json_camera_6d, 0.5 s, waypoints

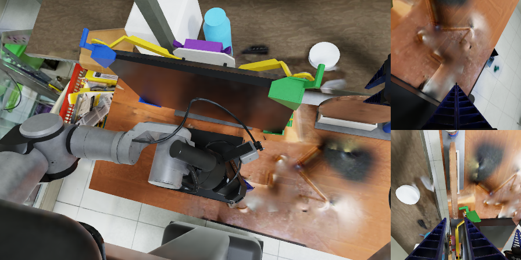R 396 -82 602, 3 21 98, -23 95 -20, 33. L 147 155 708, 74 34 58, 26 65 -71, 3. Camera 854, -20 -25 -95
{"right": {"position": [0.396, -0.082, 0.602], "rotation": [0.973, 0.219, -0.073, -0.229, 0.953, -0.198], "gripper": 0.033}, "left": {"position": [0.147, 0.155, 0.708], "rotation": [0.623, -0.677, -0.391, 0.263, 0.652, -0.711], "gripper": 0.003}}

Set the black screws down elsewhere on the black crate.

{"right": {"position": [0.396, -0.082, 0.602], "rotation": [0.973, 0.220, -0.073, -0.230, 0.953, -0.198], "gripper": 0.034}, "left": {"position": [0.172, 0.186, 0.745], "rotation": [0.633, -0.365, -0.683, 0.057, 0.901, -0.429], "gripper": 0.000}}
